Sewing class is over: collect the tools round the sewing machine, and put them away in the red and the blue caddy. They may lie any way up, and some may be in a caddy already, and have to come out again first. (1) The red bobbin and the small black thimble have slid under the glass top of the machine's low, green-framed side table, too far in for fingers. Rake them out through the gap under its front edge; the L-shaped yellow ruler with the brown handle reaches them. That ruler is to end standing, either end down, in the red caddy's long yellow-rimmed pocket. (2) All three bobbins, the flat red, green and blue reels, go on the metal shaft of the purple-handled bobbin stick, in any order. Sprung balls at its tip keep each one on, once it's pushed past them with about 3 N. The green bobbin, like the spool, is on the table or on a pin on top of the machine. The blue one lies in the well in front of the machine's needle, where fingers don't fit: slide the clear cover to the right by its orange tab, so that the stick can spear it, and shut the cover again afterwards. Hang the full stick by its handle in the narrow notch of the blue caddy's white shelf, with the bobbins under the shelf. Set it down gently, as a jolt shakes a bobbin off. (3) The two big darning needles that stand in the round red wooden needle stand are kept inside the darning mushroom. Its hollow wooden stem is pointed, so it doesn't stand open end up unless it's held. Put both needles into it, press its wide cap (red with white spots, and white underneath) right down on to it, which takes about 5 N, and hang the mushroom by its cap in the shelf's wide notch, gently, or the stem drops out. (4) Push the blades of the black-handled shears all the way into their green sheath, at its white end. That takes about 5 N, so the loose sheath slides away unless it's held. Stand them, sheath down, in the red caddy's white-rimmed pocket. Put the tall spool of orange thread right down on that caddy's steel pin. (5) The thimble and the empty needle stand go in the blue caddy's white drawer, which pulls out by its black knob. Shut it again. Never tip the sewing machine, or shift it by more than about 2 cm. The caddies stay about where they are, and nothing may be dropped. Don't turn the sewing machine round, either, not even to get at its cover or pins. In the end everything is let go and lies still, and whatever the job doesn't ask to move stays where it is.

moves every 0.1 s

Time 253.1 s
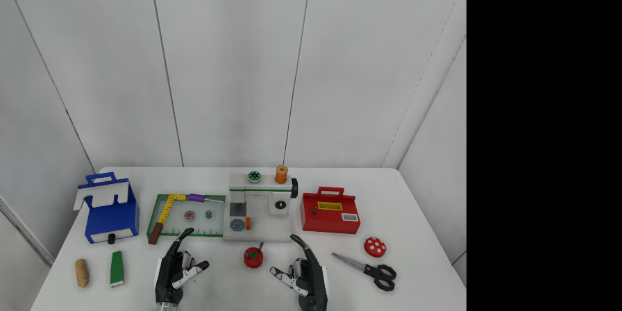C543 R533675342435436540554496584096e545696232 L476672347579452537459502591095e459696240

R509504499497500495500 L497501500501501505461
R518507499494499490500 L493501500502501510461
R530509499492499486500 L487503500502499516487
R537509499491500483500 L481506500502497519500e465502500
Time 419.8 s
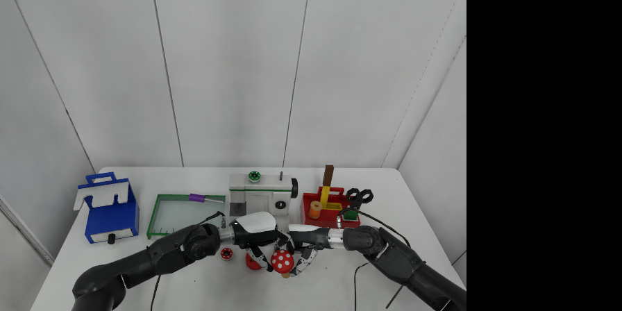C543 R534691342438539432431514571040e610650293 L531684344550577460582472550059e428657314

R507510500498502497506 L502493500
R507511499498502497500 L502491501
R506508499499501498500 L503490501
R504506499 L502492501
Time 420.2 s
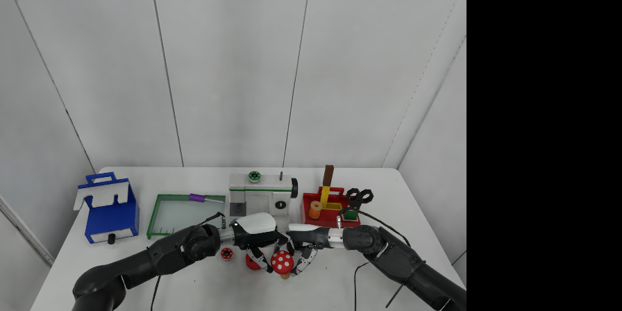C543 R534692343438539432432515571042e610650293 L531684344550577460582472550059e428657314

R502504499 L501494501
R501503499 L501496500
R505497506 L501497500
R510491512
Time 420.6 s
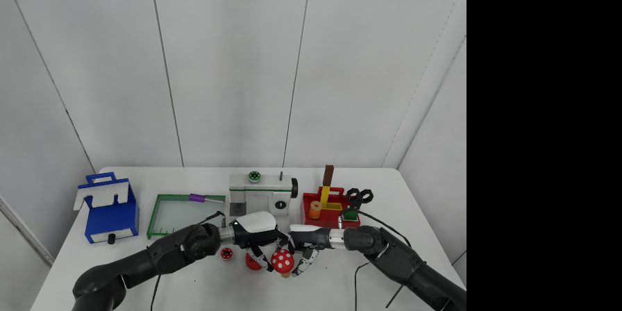C543 R536693344438539432432516572042e610650294 L531683344551577460582472550059e428657314

R513489517
R512486518
R506479520504501498513 L486496504502499502490
R499472521506503496513 L472493509503497504490
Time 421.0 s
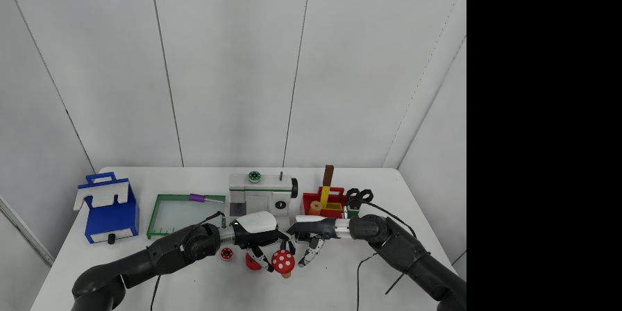C543 R540689350438541434434517573048e609647297 L530682343551577461582471549059e427657314

R495475514506502498508 L475495509503497503490
R494474516507501496500 L471496512503496504490
R493471520508501494500 L467495510503496505490
R491468521509501494500 L467493509504497505490
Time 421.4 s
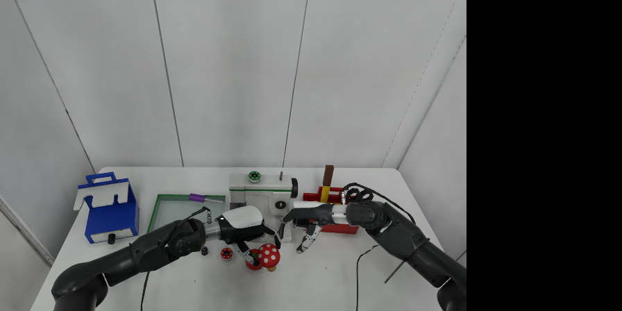C543 R538680356439551439437516576051e609641300 L520679347549581466581472551059e419653313

R487467523511501494500 L463492512504495505490
R486470526512502493500 L461492512505494505490
R486473523510501493500 L465493510504495505490
R484476522510500493500 L464493510504495505490
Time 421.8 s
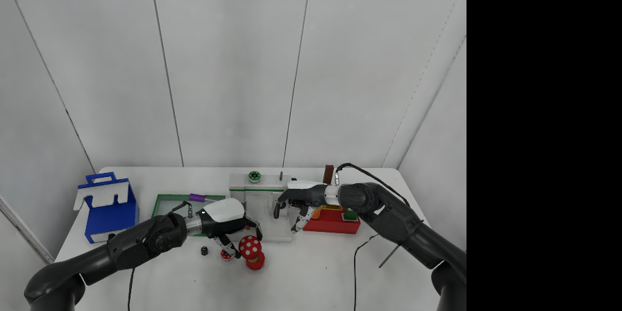C543 R535670365443565449441511580051e605634306 L508675350546585474580474555059e409648311

R485477525511501492500 L461492511504494506490
R487480522510501494500 L465492510504494506490
R487479523510502494500 L464491511504494506490
R488480526510503492500 L462490510504494506490
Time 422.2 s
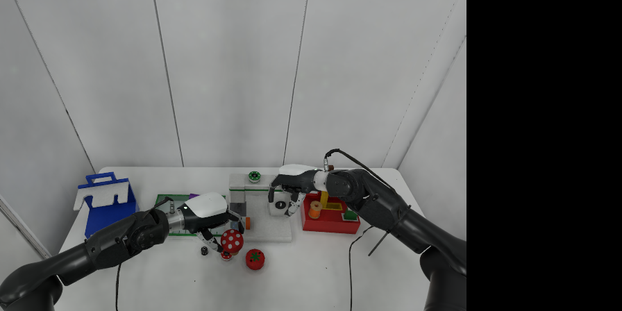C543 R531664374450576460444507583051e600629311 L496672353542589481577476559059e401642307

R487481523509502493500 L465491509504494506490
R485479524509501494500 L465492510504493506490
R486479528509501494500 L465491509504493506490e481489487
R486479528508501494500 L465491509503493506490
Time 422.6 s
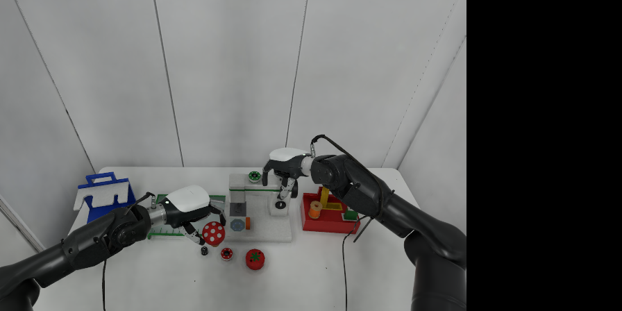C543 R527658384456585470447502585051e592624317 L484668356537592489574478563059e394637303

R484482530505500497500 L464491509503493506490
R483485533 L462493508502492507490
R485489531 L465493508502492506490
R487495527 L464490510503491506490
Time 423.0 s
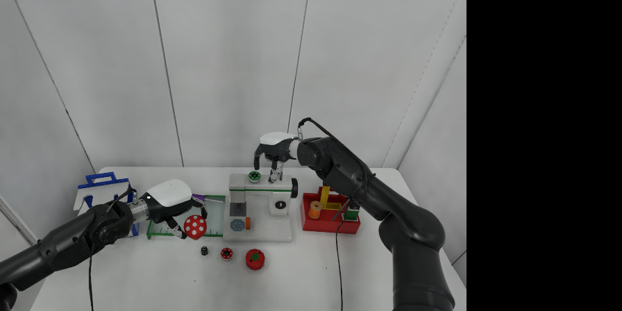C543 R522654396458586473447501585051e581620322 L472665359531595495569481570059e388632299

R488501526 L462489510503491506490
R490504522 L465490509503492505490
R493501512 L464490509502491505490
R497498504 L462490509501490506490
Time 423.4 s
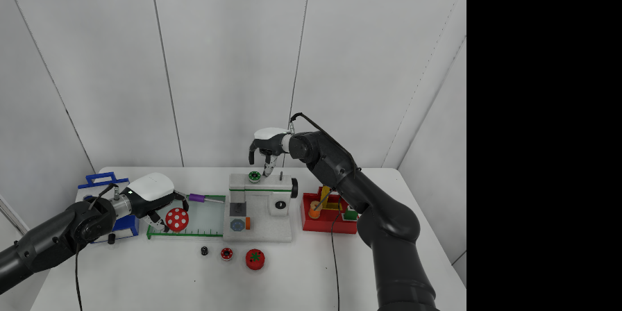C543 R519655402458586473447501585051e572619325 L460661362526597501563483576059e383627294

R498497501 L466491508501490505490
R499497501 L465490509502490504490e490493487
R499497501 L463490509501489504490e491494487
R499497501 L465493508500489504490
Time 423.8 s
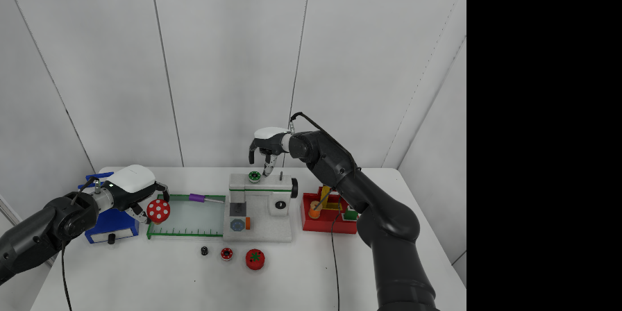C543 R519655402457586473447501585051e572619325 L448656365521598506553484583059e380624290

R499498500 L463495508499489504490
L461492509499488503490
L464492509500488502490
L463491510500487501490
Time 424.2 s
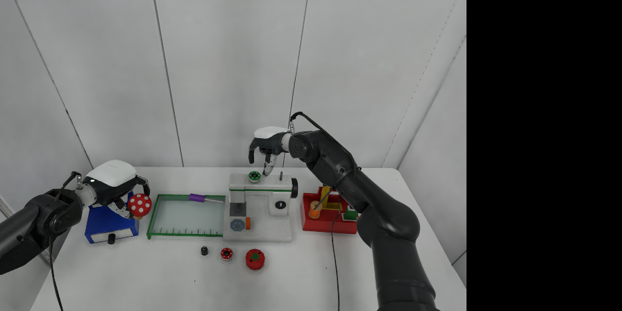C543 R519655402457586473447500585051e572619325 L436653368517598508542485590059e377621286

L462491510499486501490
L464493509499487501490
L465492509499487499490
L463492510498486497490e497500493
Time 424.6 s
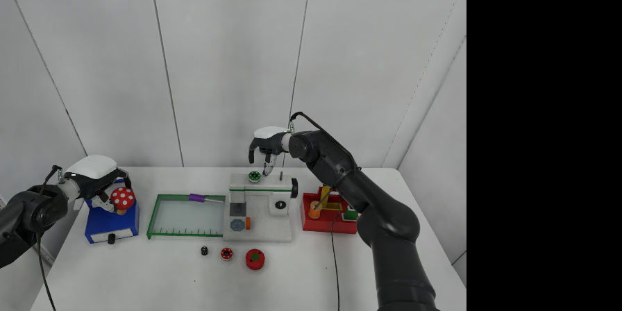C543 R519655402457586473447500585051e572619325 L424650372516598510527486595059e376619284

L465493509498487498490e498502495
L464496509498485496490
L462499509497484495490
L469501507497487496490
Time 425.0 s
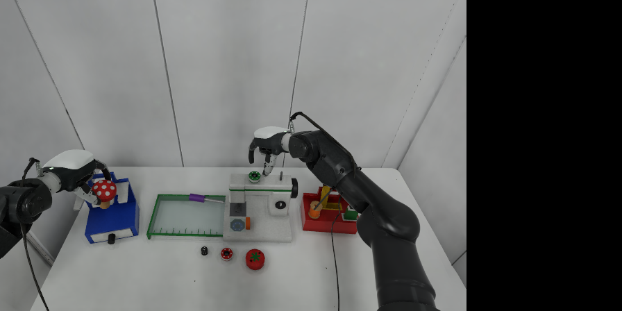C543 R519655402458586473447500585051e572619325 L411648376520597511508487599059e375619283

L469499509498487495490
L468498511498485492490
L475499508499488494490
L478501508498489494490
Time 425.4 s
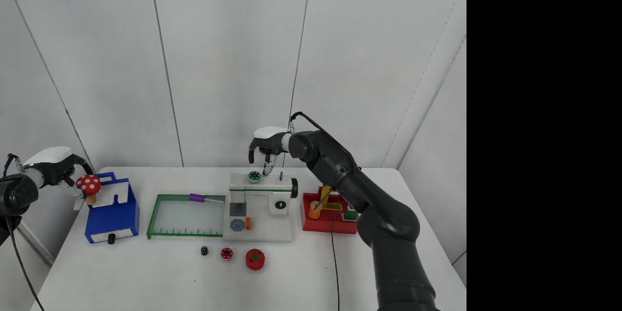C543 R519655402458586473447500585051e572619325 L401646379526596514491489599059e376620283

L479504508497491492490
L484503506498491495490e512542512
L490501504499492497490e523564521
L498514503497492489490e524557520
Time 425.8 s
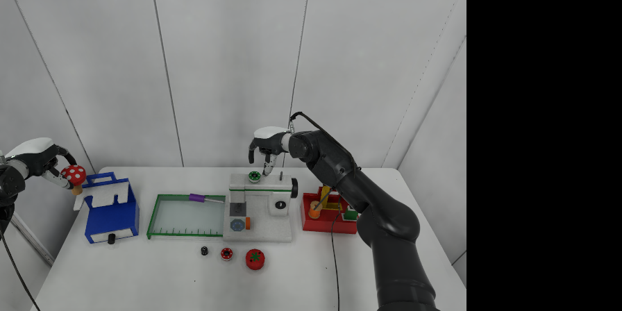C543 R519655402458586473447500585051e572619325 L392640382527594520478486596059e379630287

L503528504494494486490
L501525505494495489490
L497512505497495493490
L497504504499497495490
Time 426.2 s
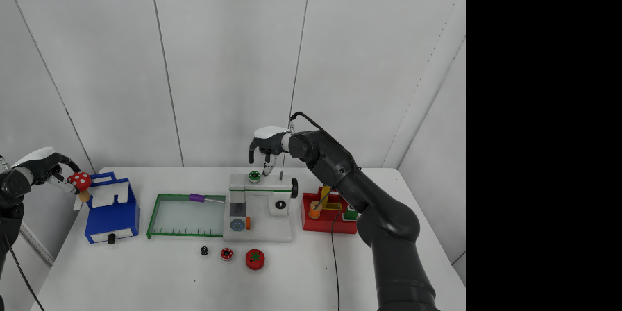C543 R519655402458586473447500585051e572619325 L392648383538591517470495595059e385640292

L498504504498497496490
L496505503498496496490
L498505504498496494490
L498506505498496494490
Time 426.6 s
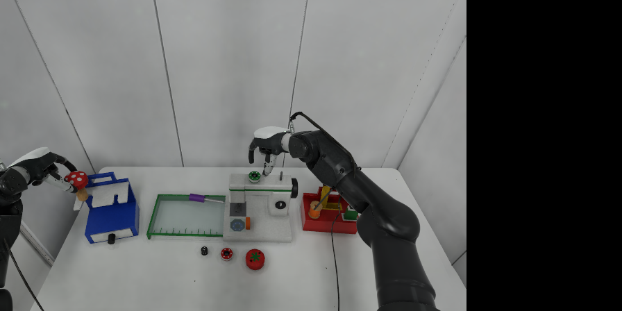C543 R519655402458586473447500585051e572619325 L390648384541589518465498594059e387641294

L499506503498497496490
L501503501
L502502500
hold
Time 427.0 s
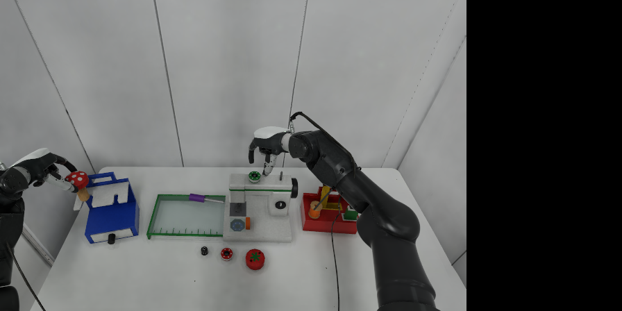C543 R519655402458586473447500585052e572619325 L390649385543588518463499593059e389643296

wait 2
L505499501500500499490
L510496503
L515497505501501498490
L518498506501502498490
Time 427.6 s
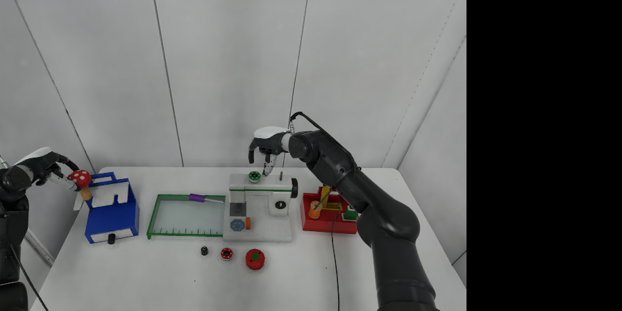C543 R519655402458586473447500585052e572619325 L392648386544588518462500593059e392644298

L516500504
L514501503
L511500502
L506503501
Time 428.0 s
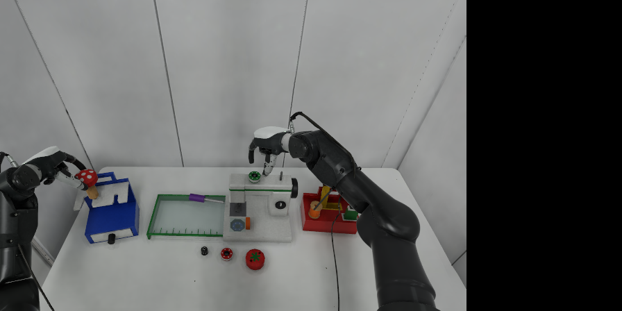C543 R519655402458586473447500585052e572619325 L396649387545588518463500593059e395646300

L502505501
L500506500
L500508500e507510501
L500509500e508511501
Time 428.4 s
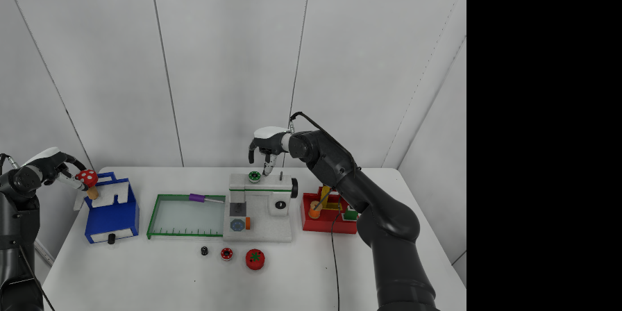C543 R519655402458586473447500585052e572619325 L395650387544588519462499593059e396648301

L503507500
L503506499
L502505499
L502505499
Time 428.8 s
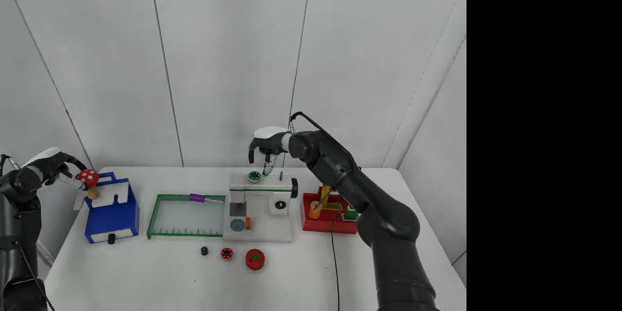C543 R519655402458586473447500585052e572619325 L396650388545587519462498593059e397649301

L502505499
L502505499
L501504499
L500504499
L500503499
L500503499
L500503499
L500503499
L500502499
L500502499
L500502500
L500502499
L500502499
L500502500
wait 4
L498502497
L496502495
L495503494
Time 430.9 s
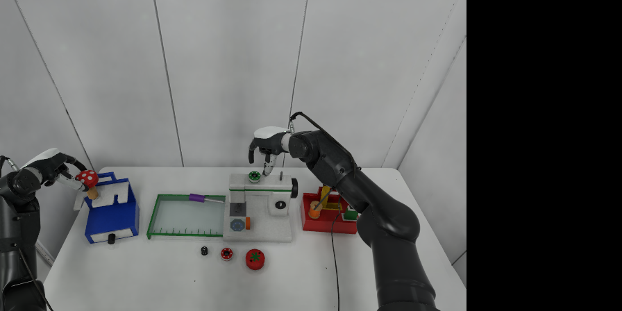C543 R519655402458586473447500585052e572619325 L395650387545587520463498593059e397649301

L497504497
L500505499
L501505500
L501505500e505505501
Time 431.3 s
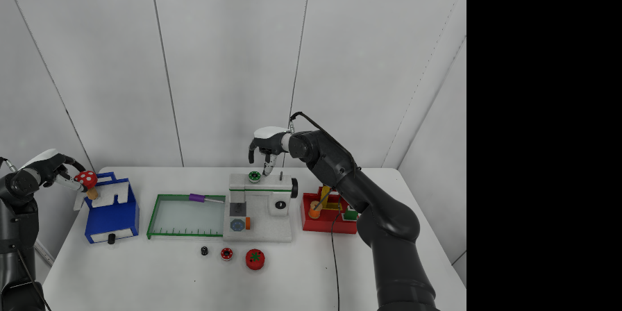C543 R519655402458586473447500585052e572619325 L395650386545587520463498593059e397649300

L501505500e505505501
L502505500
L502505500
L502505499
L502505499
L502505499
L501505500
L502505500
L502504500
L501505500
L501505500
L501499499
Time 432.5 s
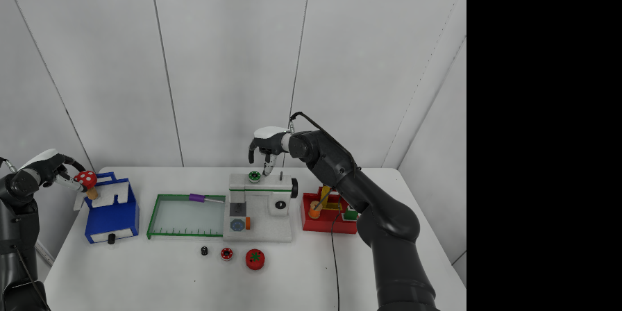C543 R519655402458586473447500585052e572619325 L395650386545587520463498593059e398650301

L501493499
L500489499
L499485500
L493486501
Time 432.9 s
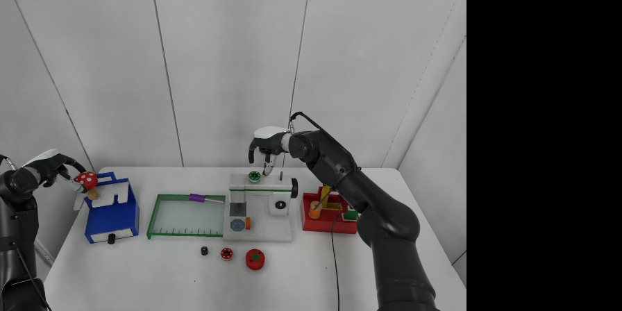C543 R519655402458586473447500585052e572619325 L396650385546587516464502593059e397648301

L490487503
L488488503
L490488502503499501490
L490488502503499501490
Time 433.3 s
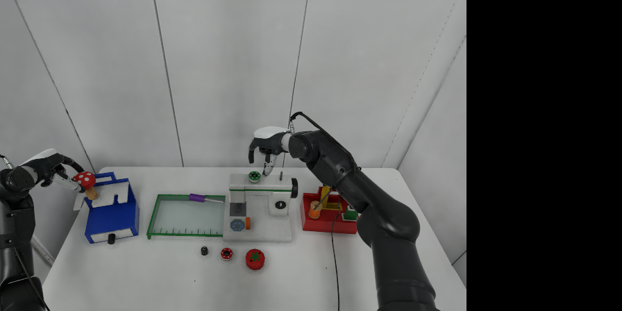C543 R519655402458586473447500585052e572619325 L394650386547587515464503593059e397647301

L490488502
L488489502502499501490
L488489501
L491489502503499501490
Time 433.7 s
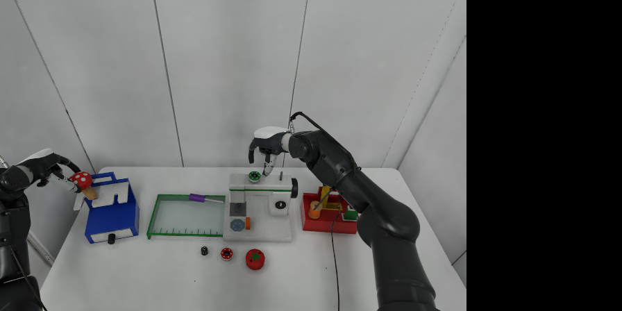C543 R519655402458586473447500585052e572619325 L391650385547587515464503593059e396646301

L494489502503499501490
L496489502503499501490
L496489502503499501490
L497489502503499501490
L497489502503499501490
L497490502503499501490
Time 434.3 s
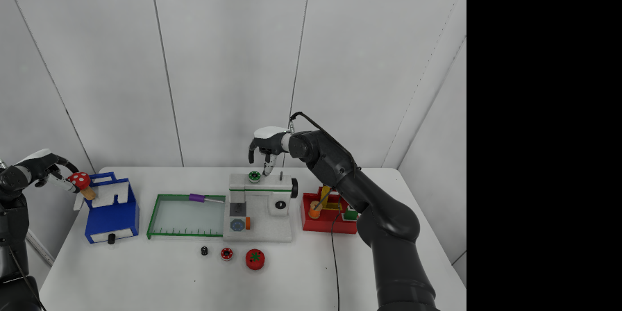C543 R519655402458586473447500585052e572619325 L390650385546588515464503593059e395646301

L498492502
L500494501
L500495501
L500497501
